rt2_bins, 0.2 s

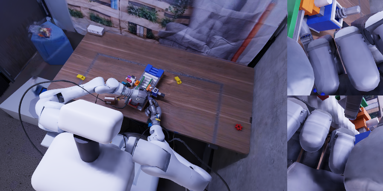R 447 -53 98, 55 80 23, -47 8 88, 64, tips -58 -127 242, -54 -204 242, -19 -136 143, 4 -133 146, 21 -137 140. L 498 -6 85, 93 -14 -35, -16 -99 -4, 13, tips -77 154 213, -77 177 215, -35 142 113, -14 142 110, 7 145 107. Camera -170 -242 1221, 48 18 -86, 34 -94 0

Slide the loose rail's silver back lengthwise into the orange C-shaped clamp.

0 128 128 128 128 128 128 80 128 128 128 128 128 128 128 128 128 128 128 128 128 128 128 128 128 128 128 128 128 185 128 128 128 128 128 128 128 128 128 128 128 128 128 128 128
